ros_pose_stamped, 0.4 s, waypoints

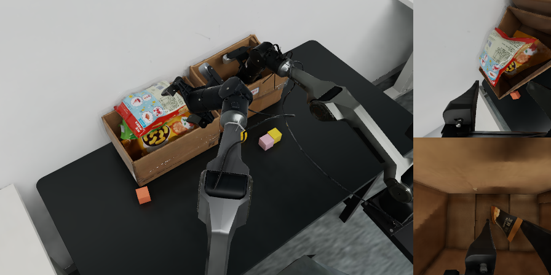R 607 -211 75, 38 2 -93, 5 -100 0, 61. L 485 95 271, 68 35 -64, -52 -38 -77, 98. Camera -139 392 1066, 50 -31 -81, -53 -85 0
right_pose: {position: {x: 0.6072, y: -0.2111, z: 0.0748}, orientation: {x: -0.981, y: -0.023, z: -0.193, w: 0.005}}
right_gripper: {position: 0.0613}
left_pose: {position: {x: 0.4852, y: 0.0953, z: 0.2714}, orientation: {x: -0.796, y: 0.430, z: -0.240, w: 0.352}}
left_gripper: {position: 0.0977}

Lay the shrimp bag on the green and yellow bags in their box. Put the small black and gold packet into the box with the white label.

right_pose: {position: {x: 0.5923, y: -0.2050, z: 0.1893}, orientation: {x: -0.970, y: -0.031, z: -0.242, w: 0.007}}
right_gripper: {position: 0.0618}
left_gripper: {position: 0.0981}
